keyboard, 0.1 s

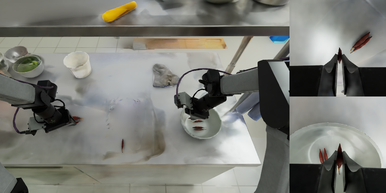R 211 650 346, -45 89 7, 8 -3 100, 9. L -331 656 320, -1 100 6, -42 -6 91, 8. Camera 700, -1 82 58, 100 1 0

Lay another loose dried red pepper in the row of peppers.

R> w1 x2 L> s1 x2
